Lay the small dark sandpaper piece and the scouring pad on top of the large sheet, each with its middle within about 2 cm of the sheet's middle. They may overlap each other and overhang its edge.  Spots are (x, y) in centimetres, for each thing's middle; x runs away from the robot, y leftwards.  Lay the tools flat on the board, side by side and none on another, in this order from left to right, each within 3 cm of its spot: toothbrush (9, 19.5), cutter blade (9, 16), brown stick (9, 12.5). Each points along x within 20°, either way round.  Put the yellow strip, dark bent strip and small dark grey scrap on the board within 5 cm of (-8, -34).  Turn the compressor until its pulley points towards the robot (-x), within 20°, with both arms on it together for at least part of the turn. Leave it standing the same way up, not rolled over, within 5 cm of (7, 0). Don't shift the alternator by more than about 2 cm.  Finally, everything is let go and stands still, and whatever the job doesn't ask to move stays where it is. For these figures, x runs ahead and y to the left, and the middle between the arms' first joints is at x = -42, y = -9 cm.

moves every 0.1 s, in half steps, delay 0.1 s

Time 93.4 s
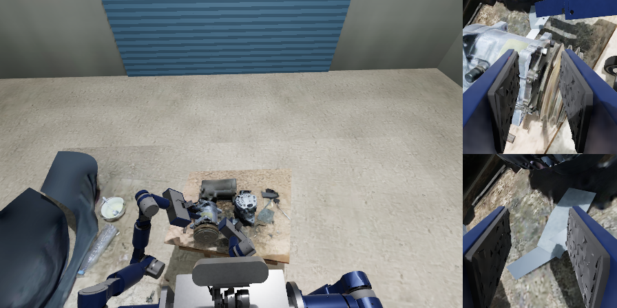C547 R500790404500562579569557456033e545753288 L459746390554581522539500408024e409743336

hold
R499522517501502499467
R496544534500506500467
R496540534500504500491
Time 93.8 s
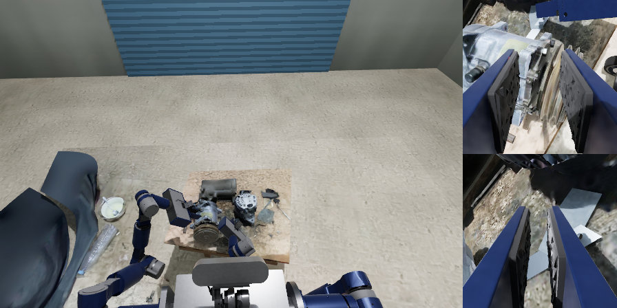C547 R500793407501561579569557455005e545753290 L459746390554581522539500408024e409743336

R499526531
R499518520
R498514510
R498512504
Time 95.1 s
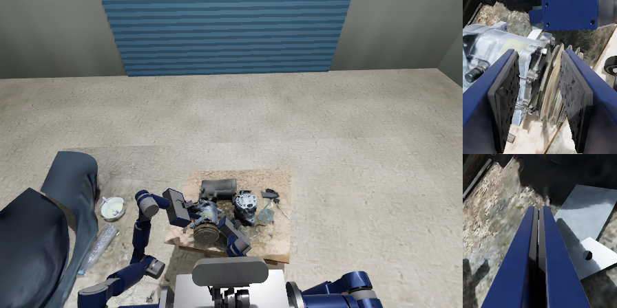C547 R499799410501560580568558455000e545753293 L459746390554581522539500408024e409743336

R501502466
R501502466
R501502466
R501502466
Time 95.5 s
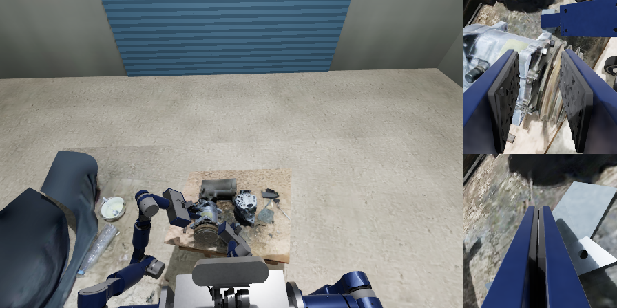C547 R499799403501560580568558455000e546754287 L459746390554581522539500408024e409743336

R501502466
R501502466
R501502469
R501502472
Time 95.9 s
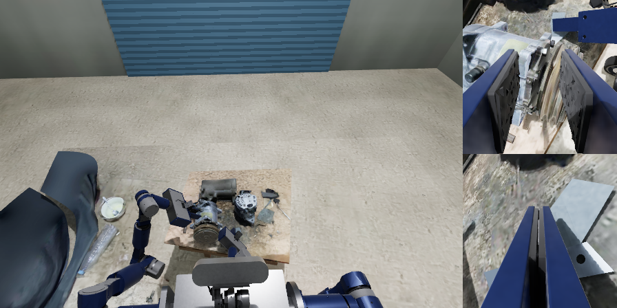C547 R500799396501560580568558455000e547755282 L459746390554581522539500408024e409743336

R500484486
R500468497
R499478499
R499494499
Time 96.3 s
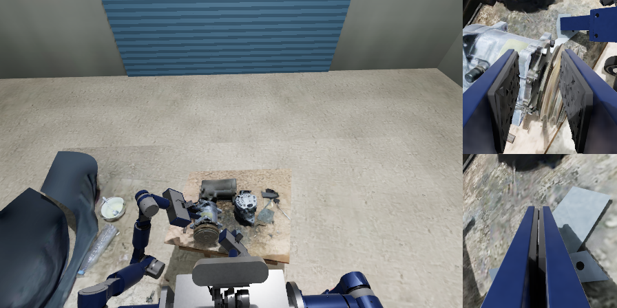C547 R501797393502561580568557455000e548755279 L459746390554581522539500408024e409743336

hold
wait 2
R499482499500496497533
R499464499499490496533
R499468496496468487516
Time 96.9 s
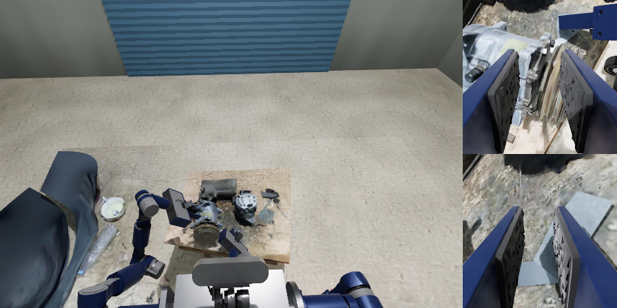C547 R500794393501561579570556456025e549755279 L459746390554581522539500408024e409743336

R499478493495448477500
R499486493494438473500
R497494491493434471500
R496498490494430470500
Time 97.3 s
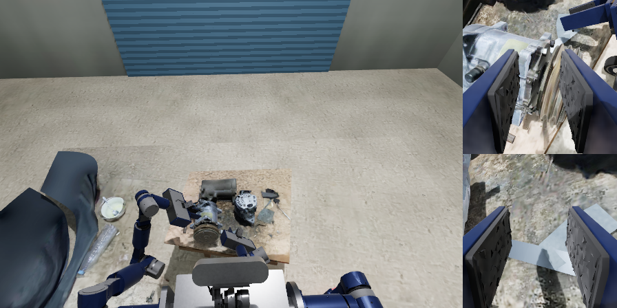C547 R499790390481567572591540487033e559760283 L459746390554581522539500408024e409743336

R499498490494428470500
R499500490493428469500
R499502490493428469500
R499498493494428470500
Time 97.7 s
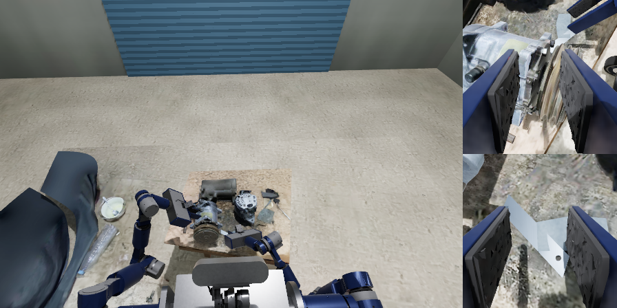C547 R499790388463577553591517538033e573763303 L459746390554581522539500408024e409743336

R500500492494430470500
R500504492493438471500
R502500496495444474500
R500502494496460481500
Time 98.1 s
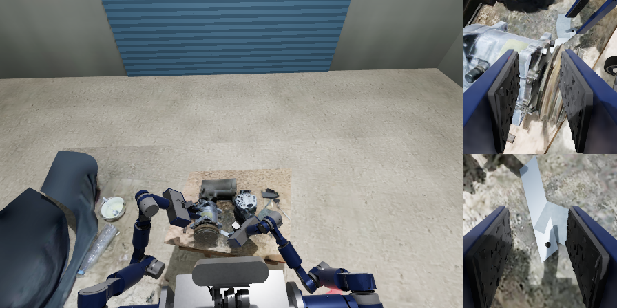C547 R499791386461587529563502578033e578756323 L459746390554581522539500408024e409743336

R500500497498476489500
R500498500499488496500
hold
hold
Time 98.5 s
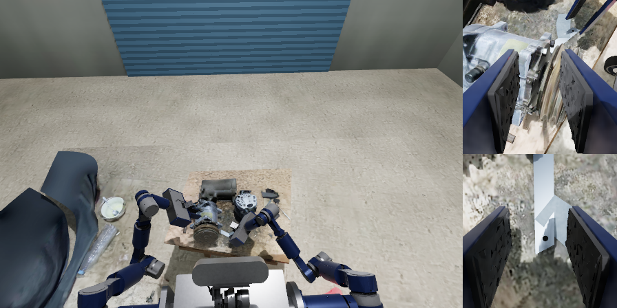C547 R499791386464591521549500587033e578752329 L459746390554581522539500408024e409743336

hold
R498522504
R497544508
R497540508500498500500
R498532504
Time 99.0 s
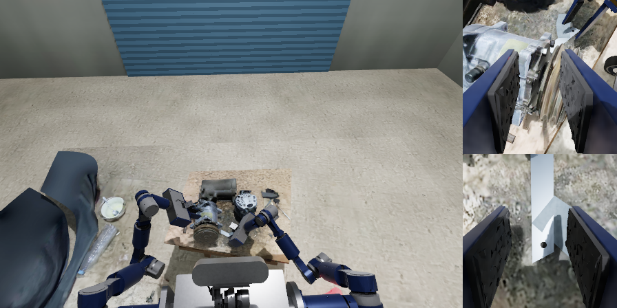C547 R498796387463591521548500587033e578753329 L459746390554581522539500408024e409743336

R500520503
R501514501
R500512500
R500510500
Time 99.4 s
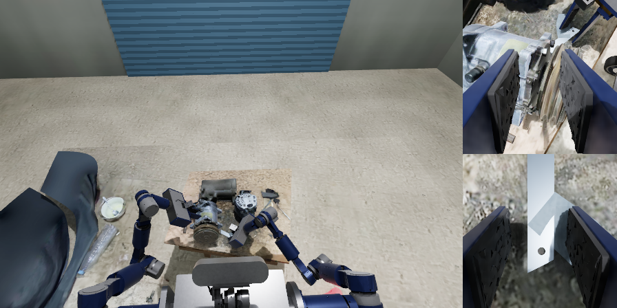C547 R498800387463591520548500588033e578753328 L459746390554581522539500408024e409743336

R500506500
hold
hold
hold
R501500501500500500467
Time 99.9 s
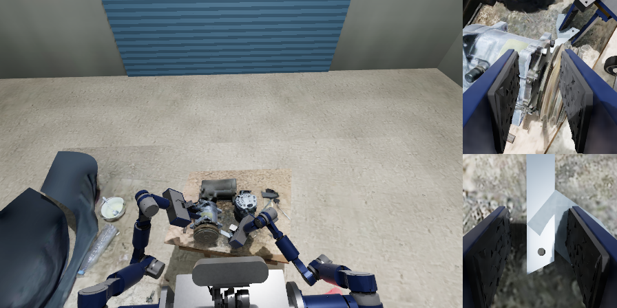C547 R498801387463591521548500588033e578754327 L459746390554581522539500408024e409743336

R500500500500500500467
R501500499500500500484
R501500499500500500484
R500502500500500500484
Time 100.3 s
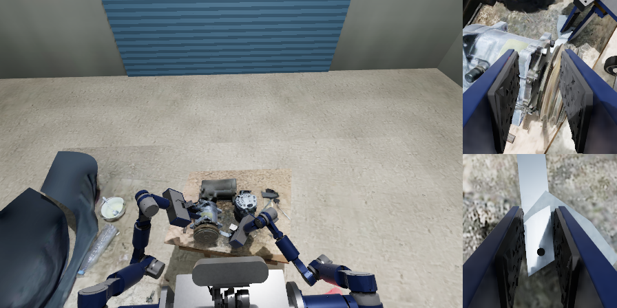C547 R498801388463590521548499588017e578754327 L459746390554581522539500408024e409743336

hold
hold
hold
hold
R514480492 L520500501500508500514
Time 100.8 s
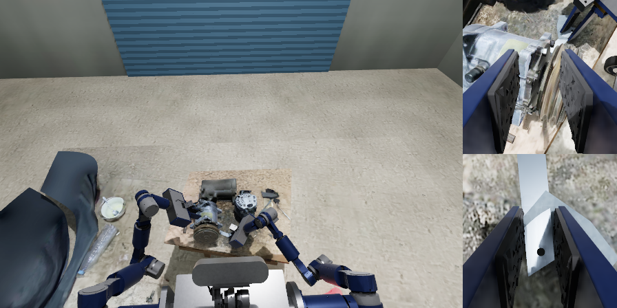C547 R498801388463590521548499588017e579754327 L459746390554581522539500408024e409742336

R527460485 L541500500500516500514
R534424490500486500490 L572500498500528500500
R538392497501472501490 L595498499500538500500
R536378510501464504490 L600498499500538500500
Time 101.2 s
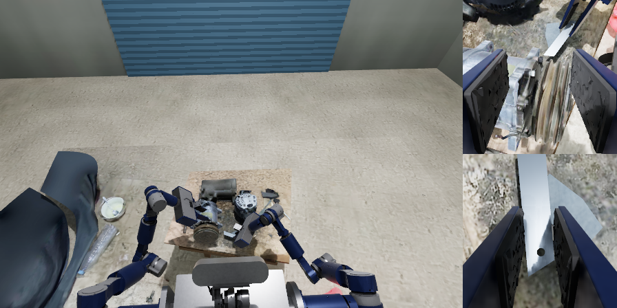C547 R504790385462591517541500591017e582751331 L470747390556582513523500403038e413739338

R532374514501458504490 L598500499500538500500
R522376515500460503490 L572500498500528500500
R514380515500464503490 L548496499500518500500
R490418510501478501490 L524498499500508500500
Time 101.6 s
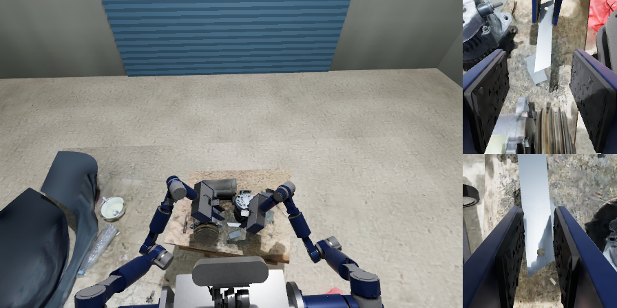C547 R511763388456590505512500599016e585739345 L488747389558581499499500400038e420732343

R469452507501492501490 L506498500
R479480503
R496496501
hold
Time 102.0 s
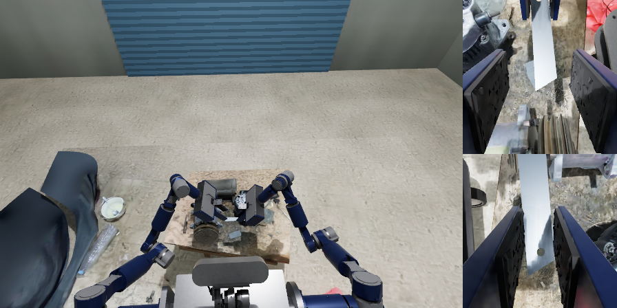C547 R506754389454589502505500600016e581732351 L491746390558581498497500400038e421730344

hold
L509518495500494500500
L517538492500486500500
L521542494500490500500
L523538495500496500500
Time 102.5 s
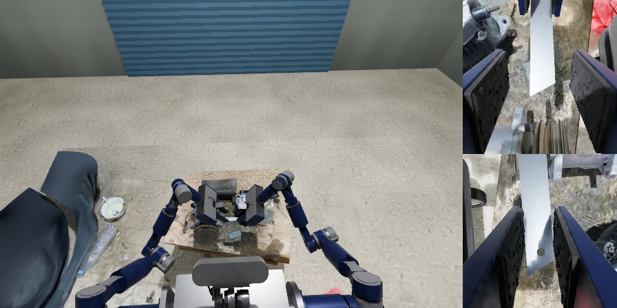C547 R506754389454589502505500600016e581732351 L493751389558582502503500400038e422734341

L513520499
L503504500
hold
hold
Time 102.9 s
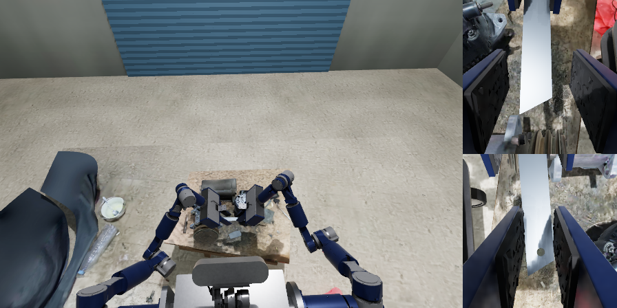C547 R506754389454589502505500600016e581732351 L495755388558582502504500400038e422737339

L500500500500500500462
L500500500500500500462
L500500500500500500484
L500500500500500500484
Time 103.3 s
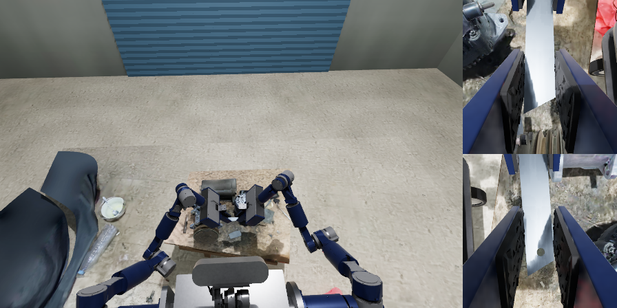C547 R506754388454589502504499600016e581732351 L495755388558582503504500400017e422737339

L500500500500500500484
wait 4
R500498500500500500540 L497500500
R499498499500500500540 L496500501
R521496499501502499540 L469500502500496500490
R541494500501506499523 L445500502500494500490
R521508505499536499512 L416496513500468500490
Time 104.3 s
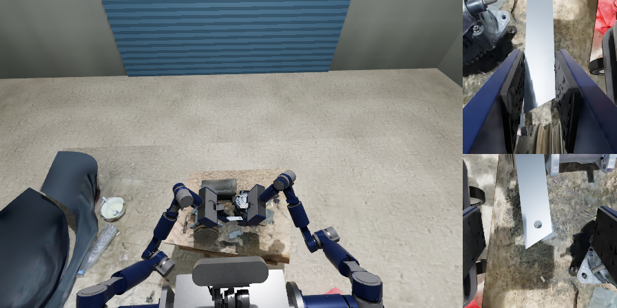C547 R510753389455589504508499600070e581733350 L491754389558581504506501400017e420738338

R495524510499562499500 L395494519499442501490
R477540511500570497500 L390492523500430500490
R470548512500574497500 L392492525500424500490
R469578510500572497500 L392500522500424503490
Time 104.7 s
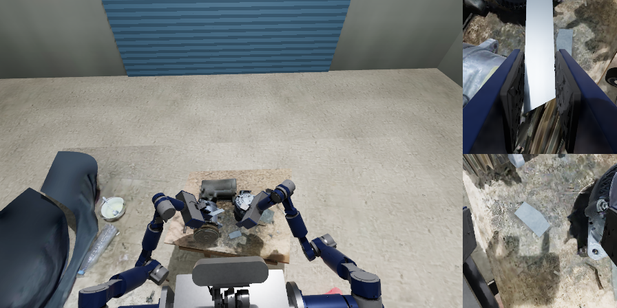C547 R509759391463590522553501585077e579740344 L469752393551581528549499413017e414746332

R471604510500568497500 L390512523500424503490
R477612508500554497500 L395540522500426500490
R481614504500540497500 L397568519499428501490
R486584500499526499500 L415592514500442503490
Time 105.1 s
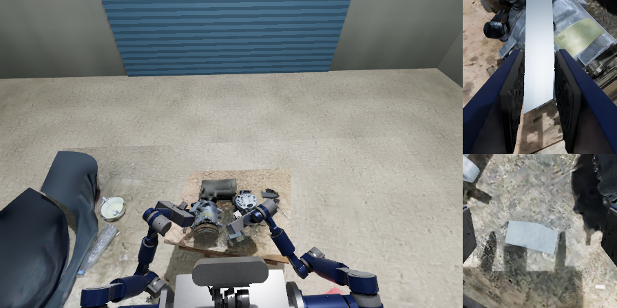C547 R503781394479590537586500551077e570748332 L445758398527582550589499454017e412754322

R492556500499514499500 L432608512500456503490
R496526501 L442618508499460501490
R499504499 L447620505499464501490
L463612502499476501490
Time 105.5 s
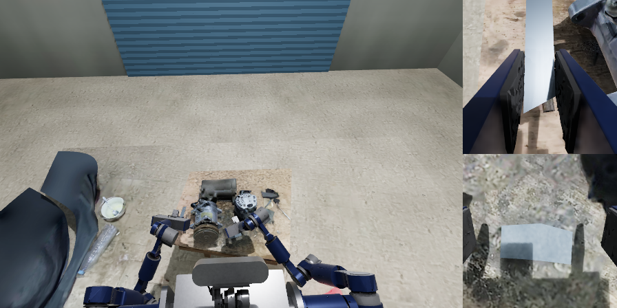C547 R502791394483591538591500541077e567751326 L431781401508582557599499487017e410763306

L476598501499484501490
L487570498499492501490
L496544498
L499522499
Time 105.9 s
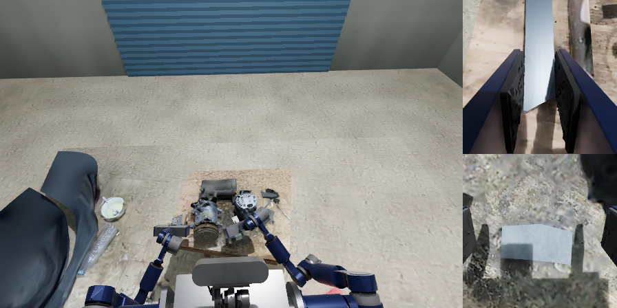C547 R502791394483591538591500541077e567751326 L427799401501583556600500498017e409766296

L499504499
hold
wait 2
R500522500500506500500 L500500500500500500514
R500544497500512500500 L500500500500500500514
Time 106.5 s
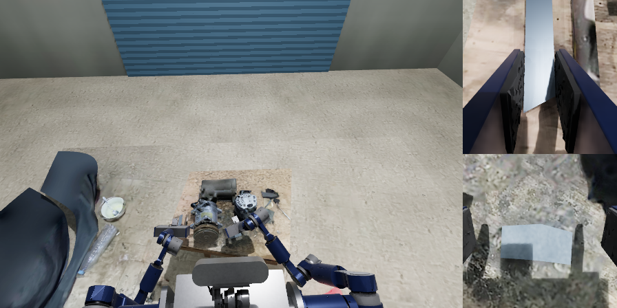C547 R502792394483591539591500541077e567752326 L427800401501583556600500498019e409766295

R500542494500510500500 L500478500500500500509
R500532497500506500500 L501458499
R500520500 L503434494
R500512500 L507414490
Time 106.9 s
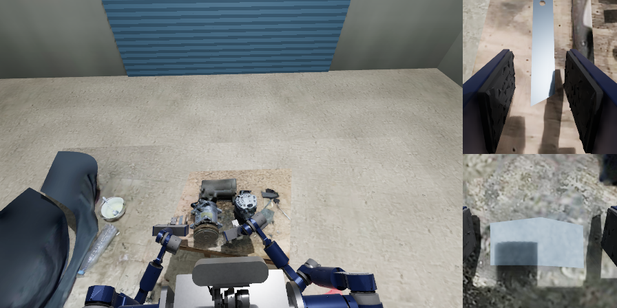C547 R502799393486591540594499535077e567754322 L426795400501583556600500499030e410766297

R500512500 L507428490
R500512500 L504450493
R500506500 L503474497
L503494500
